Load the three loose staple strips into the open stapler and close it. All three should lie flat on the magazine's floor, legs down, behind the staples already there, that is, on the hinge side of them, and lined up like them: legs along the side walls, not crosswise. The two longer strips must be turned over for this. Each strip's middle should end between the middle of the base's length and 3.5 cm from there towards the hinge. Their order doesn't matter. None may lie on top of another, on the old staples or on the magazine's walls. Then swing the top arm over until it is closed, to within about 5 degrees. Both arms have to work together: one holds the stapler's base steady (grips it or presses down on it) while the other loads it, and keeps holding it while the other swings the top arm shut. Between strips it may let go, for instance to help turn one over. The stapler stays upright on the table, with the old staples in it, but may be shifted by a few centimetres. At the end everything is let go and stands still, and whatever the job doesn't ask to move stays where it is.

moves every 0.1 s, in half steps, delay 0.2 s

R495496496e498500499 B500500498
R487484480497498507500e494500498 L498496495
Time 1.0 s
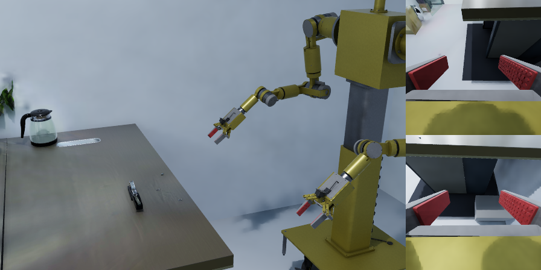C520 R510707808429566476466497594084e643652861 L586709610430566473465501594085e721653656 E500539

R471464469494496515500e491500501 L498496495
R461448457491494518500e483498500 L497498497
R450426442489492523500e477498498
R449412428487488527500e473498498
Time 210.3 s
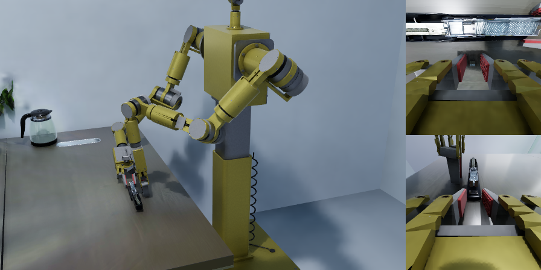C520 R425712691527540412404500471028e446650825 L442713676514599504472500596025e498632639 E500539

hold
hold
hold
hold
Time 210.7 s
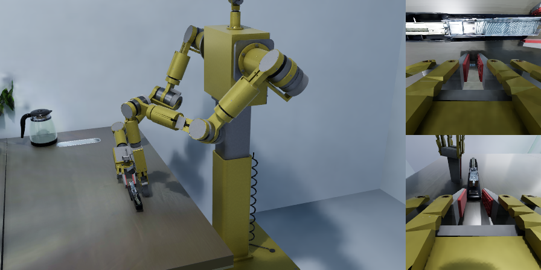C520 R425712691527540412404500471028e446650825 L443713676514599505472500596014e498632639 E500539

hold
L500500500500500500493
L500500500500500500493
L500500500500500500495
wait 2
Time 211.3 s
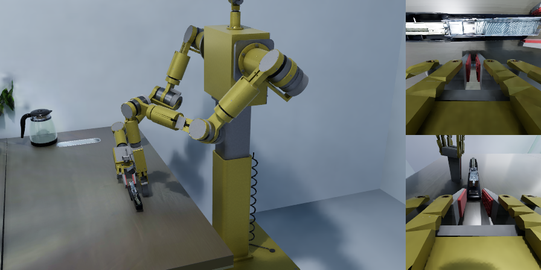C520 R425712691527540412404500471028e446650825 L443713676514599505472500596009e498633639 E500539

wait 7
L501490498498500506500
L501478496498502510500
L501486496497504520500
L500496494493504531500
L507504494493506531500
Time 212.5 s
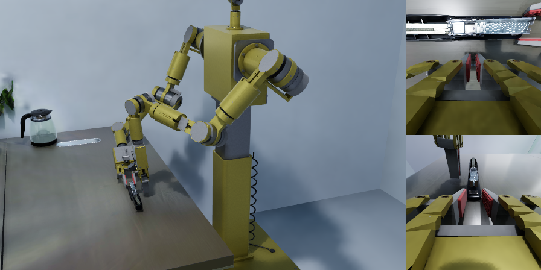C520 R425712692527540412404500471028e446650825 L442710676507600503473499596009e501635637 E500539

L508504495493506531500
L507502494493504531500e573566499
L508504495493506531500e581570511
L511506498495504530500
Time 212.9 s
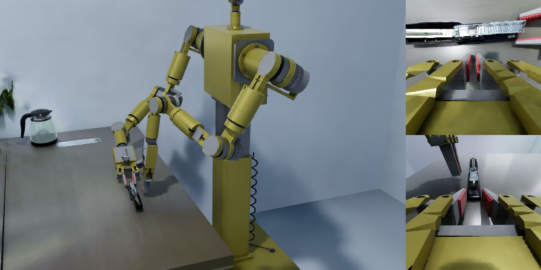C520 R425712692527540412404500471028e446650825 L442709675486599498476498597009e510644630 E500539

L510504497493504530500
L508504496496504518500e555536512
L508504496496504516500e564540522
L504502500495502524500
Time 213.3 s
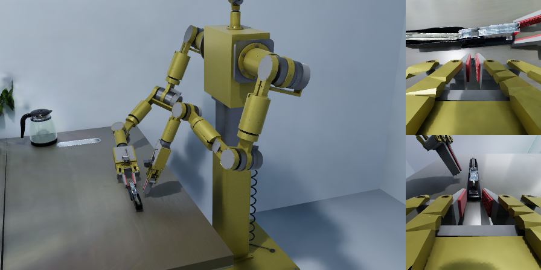C520 R425712692527540412404500471028e446650825 L443709673461592493480498598009e527656629 E500539

L509504499496504518500
L508504496497504514500e562526512
L504502495495502519500e575530521
L509506499497502520500
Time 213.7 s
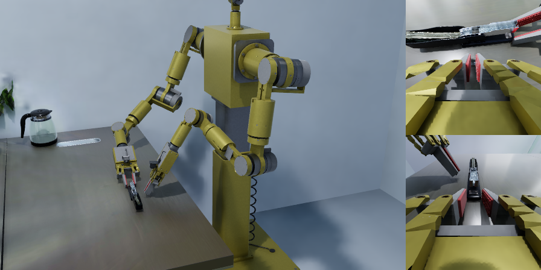C520 R425712692527540412404500471028e446650825 L444709673448585492483498598009e539662630 E500539

L507504498498502510500
L506504496496502511500e558516521
L501500496495502519500e582520526
L510506497497502520500
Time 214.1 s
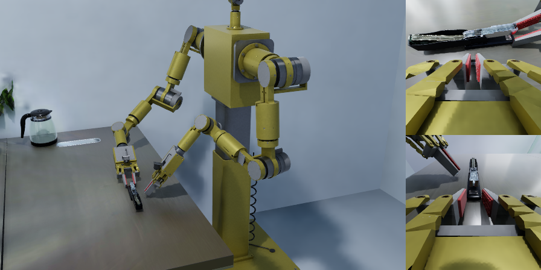C520 R425712692526540412404500471028e446650825 L444709672437577491485499599009e551666630 E500539

L506506500497502514500
L506508496497502508500e548508526
L503506499498502506500e554508539
L507510498498500506500
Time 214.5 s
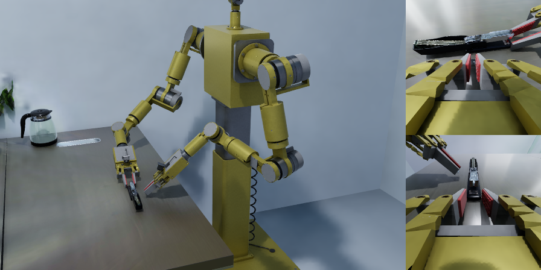C520 R425712692526540412404500471028e446650825 L444709672428568490486499599009e563668632 E500539

L504506501500500506500
L503504499e527502520
Le520502522
hold
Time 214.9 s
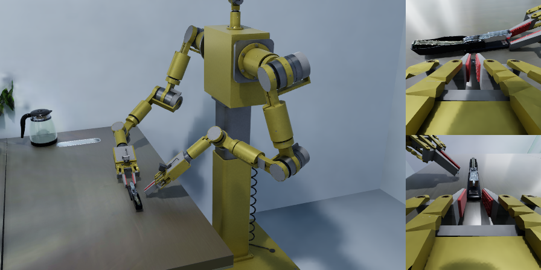C520 R425712692526540412404500471028e446650825 L444709672425565490487500599009e570669637 E500539

hold
hold
L500504500
L500506500
L500504500e523502536
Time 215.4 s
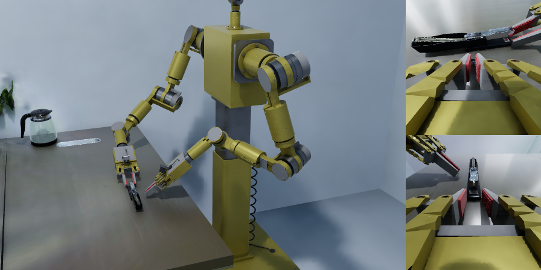C520 R425712692526540412404500471028e446650825 L445710671425565490487499599009e573669639 E500539

L500504500e530502545
L502508501
L500506500
L500504500e516500525
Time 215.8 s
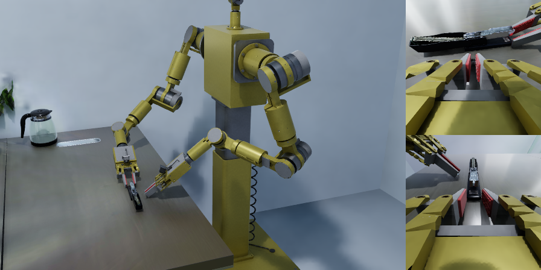C520 R425712692526540412404500471028e446650825 L444711672425565490487499599009e576669644 E500539

L500504500e521498531
L503506499
L500504500
L500504500
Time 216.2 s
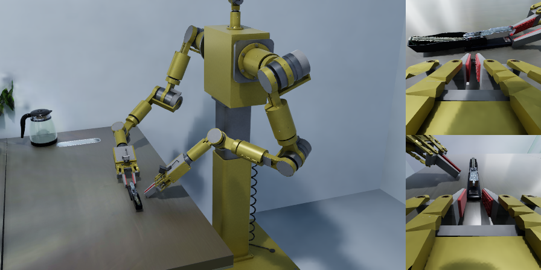C520 R425712692526540412404500471028e446650825 L444711672424565490487499599009e578669648 E500539

L500504500e515498523
L501506498e516498527
L503508499
L503506499
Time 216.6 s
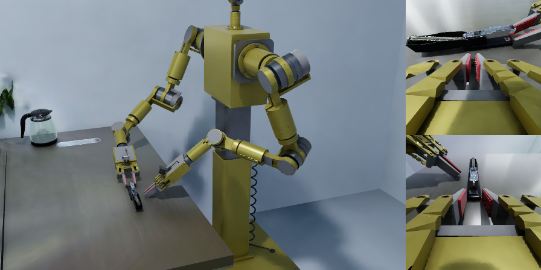C520 R425712692526540412404500471028e446650825 L444712672424564490487499599009e579669650 E500539

L500500500
hold
hold
hold
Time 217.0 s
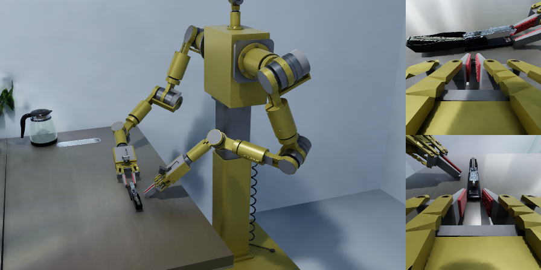C520 R425712692526540412404500471028e446650825 L444712671424564490487499599009e580669652 E500539

L500500500500500500516
L500500500500500500516
L502502501500500500513
L501500498
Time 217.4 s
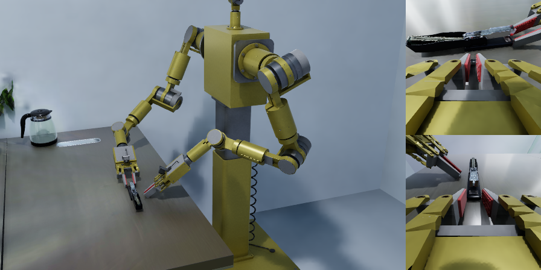C520 R425712692526540412404500471028e446650825 L444712672424564490487499599011e580669652 E500539

L501500498
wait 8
L499484502498504499500
L497468503497510497500
L497478503496522494500
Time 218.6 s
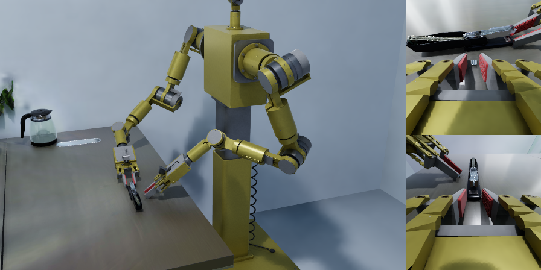C520 R425712692526540412404500471028e446650825 L444712671424565490487500599023e580669651 E500539

L497492501493532491500e475502446
L498498499491534488500e468500441
L496496500493532489500
L496496500493534491500
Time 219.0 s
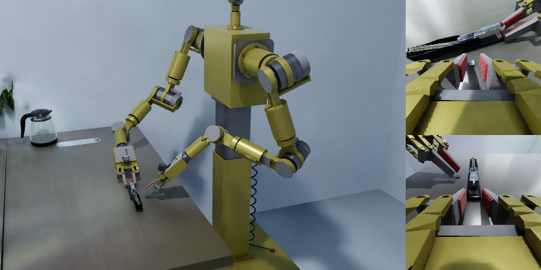C520 R425712692526540412404500471028e446650825 L445709673428570502506504600023e575669643 E500539

L494496498491534490500
L495498496491534490500e448484438
L494496498491534490500e448480445
L497496497491534490500
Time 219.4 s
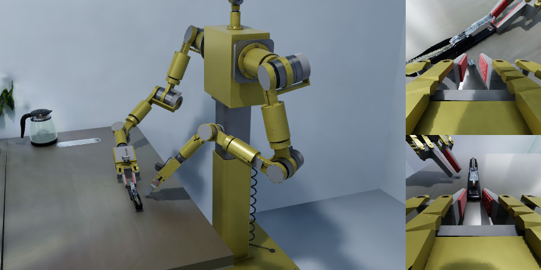C520 R425712692526540412404500471028e446650825 L445710673437576515532508594023e565667628 E500539

L495496496491534490500
L495498496491534490500
L494496498491534490500
L496496499492532488500e441472476
